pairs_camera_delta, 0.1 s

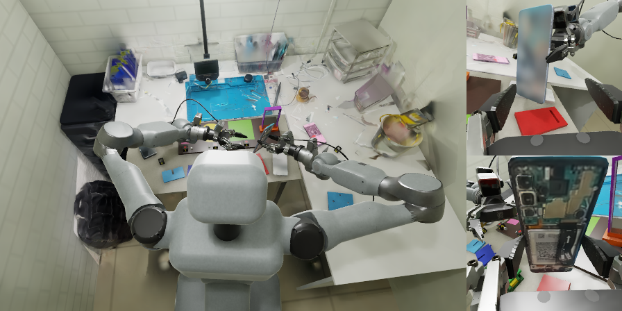R 136 -76 1200, -75 -36 56, 66 -42 62, 70. L 55 -57 1195, 97 23 -1, -15 58 -80, 82. Camera 1140, 1 -50 -87

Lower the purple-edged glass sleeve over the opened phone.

R: position x=+21 y=-17 z=+4 rotation rx=+1.9 ry=+10.7 rz=+7.6 grip=-41 | L: position x=+21 y=-52 z=+16 rotation rx=+8.5 ry=-10.1 rz=+2.5 grip=+1
